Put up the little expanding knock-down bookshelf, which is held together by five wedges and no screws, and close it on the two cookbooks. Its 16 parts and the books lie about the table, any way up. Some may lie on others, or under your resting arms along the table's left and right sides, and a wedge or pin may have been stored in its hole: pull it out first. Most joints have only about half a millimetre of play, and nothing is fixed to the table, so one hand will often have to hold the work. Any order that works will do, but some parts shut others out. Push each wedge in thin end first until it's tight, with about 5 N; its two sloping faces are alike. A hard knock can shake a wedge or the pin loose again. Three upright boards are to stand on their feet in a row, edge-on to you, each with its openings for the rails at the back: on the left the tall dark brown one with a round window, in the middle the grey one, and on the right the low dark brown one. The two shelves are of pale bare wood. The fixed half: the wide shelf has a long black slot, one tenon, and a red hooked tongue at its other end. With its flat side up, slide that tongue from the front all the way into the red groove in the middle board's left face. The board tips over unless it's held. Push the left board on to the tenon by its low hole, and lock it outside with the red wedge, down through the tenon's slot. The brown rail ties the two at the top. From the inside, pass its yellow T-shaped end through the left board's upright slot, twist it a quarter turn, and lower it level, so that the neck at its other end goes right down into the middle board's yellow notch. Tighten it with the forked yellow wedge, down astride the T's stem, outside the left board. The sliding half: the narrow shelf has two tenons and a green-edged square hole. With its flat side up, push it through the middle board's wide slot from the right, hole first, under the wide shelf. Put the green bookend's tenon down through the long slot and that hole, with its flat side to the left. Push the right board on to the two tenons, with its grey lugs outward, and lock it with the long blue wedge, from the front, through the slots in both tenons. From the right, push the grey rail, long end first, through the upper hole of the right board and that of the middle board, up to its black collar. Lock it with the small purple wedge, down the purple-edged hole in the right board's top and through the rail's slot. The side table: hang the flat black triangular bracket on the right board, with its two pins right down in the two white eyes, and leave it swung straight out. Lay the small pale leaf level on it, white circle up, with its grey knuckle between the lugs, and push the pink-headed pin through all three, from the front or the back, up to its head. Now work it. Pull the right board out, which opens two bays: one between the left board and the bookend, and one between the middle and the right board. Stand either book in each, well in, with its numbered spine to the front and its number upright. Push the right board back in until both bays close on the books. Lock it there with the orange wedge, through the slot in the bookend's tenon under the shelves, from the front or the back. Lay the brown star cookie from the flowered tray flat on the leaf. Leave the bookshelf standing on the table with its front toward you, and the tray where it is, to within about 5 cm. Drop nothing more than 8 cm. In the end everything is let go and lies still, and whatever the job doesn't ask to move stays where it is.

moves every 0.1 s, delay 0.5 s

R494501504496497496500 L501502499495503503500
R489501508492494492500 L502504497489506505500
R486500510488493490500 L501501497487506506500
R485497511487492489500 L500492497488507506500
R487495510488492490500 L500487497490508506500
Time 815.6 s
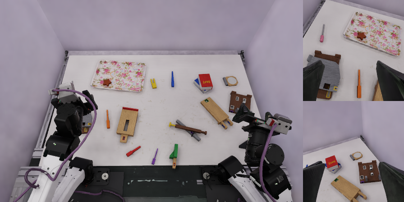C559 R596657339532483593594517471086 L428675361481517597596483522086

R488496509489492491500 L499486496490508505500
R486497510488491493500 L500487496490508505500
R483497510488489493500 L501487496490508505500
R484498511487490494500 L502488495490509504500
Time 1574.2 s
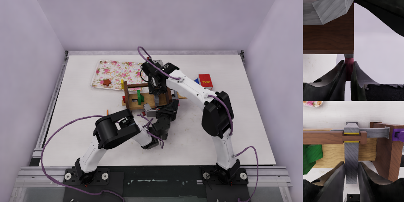C559 R507708389496587549600500509018 L531709379519500598500400500013

R498499501 L499501503
R498499501 L499501503
R498499501 L499501503
R498499501 L499501502
R498499501 L499501502
R499499501 L499501502
L499501502
L498501501
L498501501
L498501501
L498501501
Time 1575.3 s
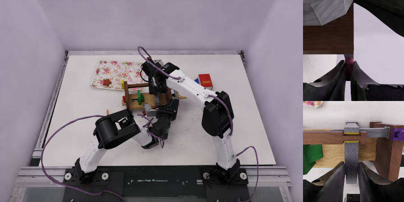C559 R507708390496587549600499510018 L531709379519500598501400500014

L500501501
R498499501 L502502500
L505501501
R498499501 L507501500
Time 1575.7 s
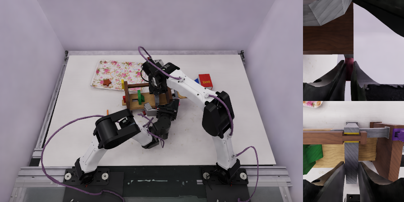C559 R507708390495587549600500510018 L531709380519500598502400500014

R498499500 L508500499
R497499499 L509500498
R496499499 L507500497
R495499498 L507500496
R495499498 L506500496
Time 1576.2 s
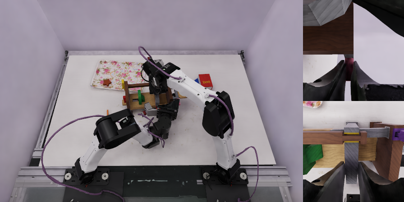C559 R508708390495587549599499510018 L532709380519500598502400500014

R495499498 L506500496
R495499498 L506500495
R495499498 L506500495
R495499498 L506500495
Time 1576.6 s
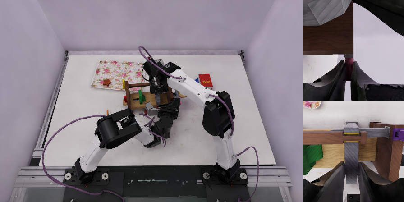C559 R508708391496587550599499511018 L532709381518500598502400500014

R495499498 L505500495
R495499497 L505500495
R495499497 L505500495
R495499497 L505500495
R495499498 L505500495
R495499498 L505500495
R497500499 L503500497
R499500501500500500490 L501500499
R500501501 L501500499
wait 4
R500501500500500500540 L500500499500500500540
R501501500500500500540 L500500499500500500540
R502497497499499499540 L498500495500499500540
R515493501501498493532 L492503490500497500537
R519487502501499493528 L489504484499496501533
R521481501502499492518 L487504478499496501521
R520470500504499492500 L485505469499496502500
R520462499505498493500 L483501462500496501500
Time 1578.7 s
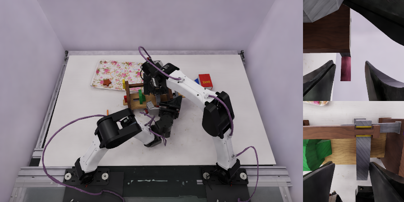C559 R504709388491587548599505510058 L534707381520500598501400499053

R531462500504498489500 L486492466501498503500
R543466503502499484500 L489484473502501506500
R553473505500499479500 L492481480503502509500
R560480506499499476500 L494484482503504513500
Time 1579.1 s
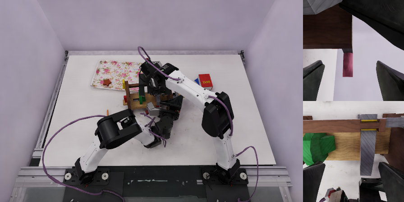C559 R503707386490588546599506509085 L534709379521501598502400500086

R569486514497498475500 L495489481503506516500
R576491521494497475500 L495491481503507518500
R569496523494497477500 L494494482502505516500
R567504526493496480500 L493493484503505515500
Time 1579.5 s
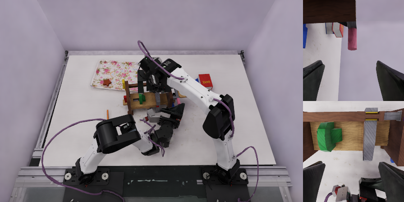C559 R503696383488587547599508510085 L535709369526501597506400500086

R565513524490494483500 L492496486503504515500
R565515526489493485500 L491498487503504515500
R565515531491494489500 L490497489503504515500
R564517533493493491500 L489496490503503514500
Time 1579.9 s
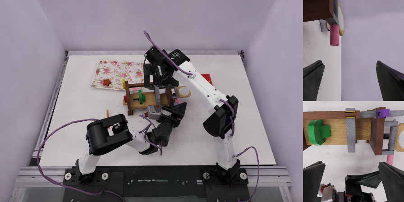C559 R512687385494588547600503509085 L536702367532500595516401495086

R561519531493493492500 L488497490503503514500
R550518526495492492500 L488500492502502512500
R546520527497492492500 L487503493502501512500
R545521527498492492500 L487503495502501511500
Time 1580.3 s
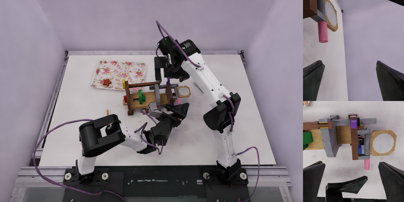C559 R526686394497591542600500507085 L537698364538501592527404489086

R548521531500493493500 L486503497503501511500
R553525534500495493500 L485500498503501511500
R557531536501496493500 L484498499504501511500
R558533536502495493500 L483498499504501512500
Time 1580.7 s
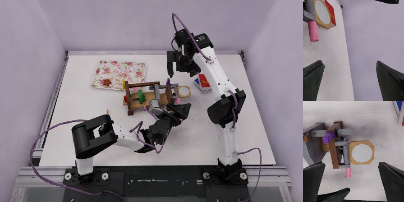C559 R536687400496592539600502506085 L537695362543501590534407485086

R558535536503495493500 L483497500504501513500
R549525529504495492500 L484501499503500511500
R549522529507495492500 L484501500504500512500
R551523527508495492500 L484500500504501513500
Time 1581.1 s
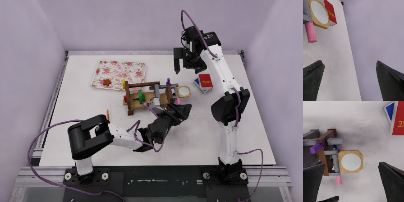C559 R544688407492591541600505507085 L537694362547502588540411480086

R550522523507495492500 L484500501504501513500
R555521521507497492500 L482495503505502513500
R554517519508497491500 L483494503506502513500
R547515513507497491500 L485496502505502512500
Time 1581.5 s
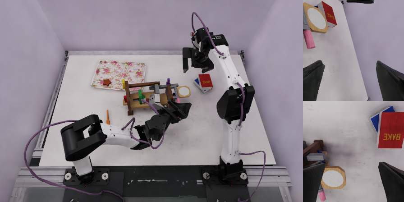C559 R554696415491590542600507505085 L536690362550502587547415475086

R542517510505496491500 L486497501505501511500
R537516509505496491500 L488497501504501510500
R535516508504496491500 L488496502504500508500
R534515506503497491500 L488493502504500506500
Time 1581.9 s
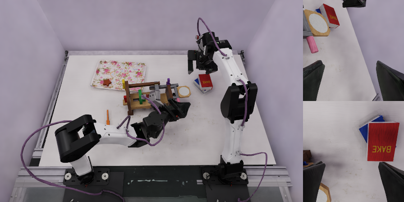C559 R562705420491589544600508505085 L534689363553504585554422469086

R534511506503497491500 L489491502504499504500
R533510505503497490500 L490490501503499503500
R532508503502496490500 L491491501503498502500
R531505502501496490500 L490490503503498503500
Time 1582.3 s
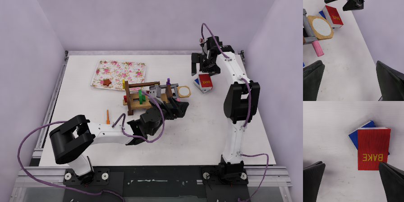C559 R567713422491588546600508504085 L532689364557506582561430463086

R530502501501497490500 L489488504504499503500
R530502501501497491500 L488485505505499504500
R530502501501497491500 L488482505506500504500
R530502500500497491500 L490484503505499503500
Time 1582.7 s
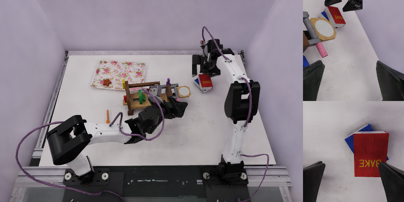C559 R568715423491587548600508504085 L531688364558507581564434460086

R527502499500497491500 L492487502504498502500
R519502498500497492500 L493491501502497500500
R509502498500496493500 L494492501502497499500
R502500498500496495500 L494491501502497498500
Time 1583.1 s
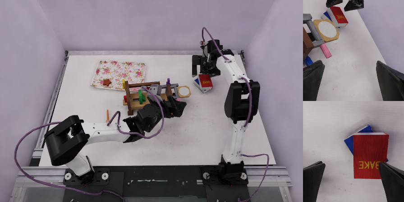C559 R569716423491587548600507504085 L529688365560509580566438457086

R500497501501498497500 L493490501502496498500
R498496501 L494491502501496498500
R497497501 L494493501501497498500
R497498501 L496498501
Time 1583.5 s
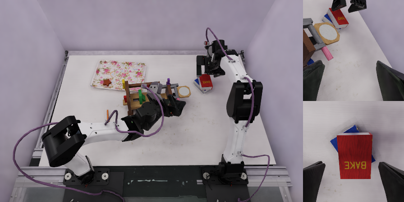C559 R576717423495587548600503505085 L529686365561509579567442455086

R498499501 L498502501
R498499501 L499504500
R498499501 L500504500
L500504499
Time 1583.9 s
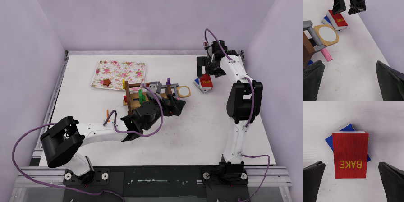C559 R577717423497588548600499507085 L528684365560507579567441454086

L501504499
L501504499
L501504499
L500504499
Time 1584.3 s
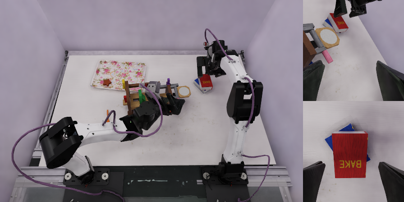C559 R577716423497587548600499507085 L527683366559506581567441455086

L500504499
L500505499
L501504499
L501503499
L501502500
L500502500
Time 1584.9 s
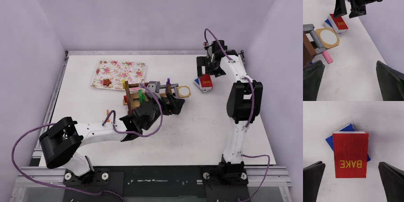C559 R577716423497587548600499507085 L527683366559506581567441455086

R499508508502499501492 L497498502502502505500
R498515513503499501492 L494496504504503508500
R498517515503499501494 L493495505505504509500
R498525511 L490490507506505511500
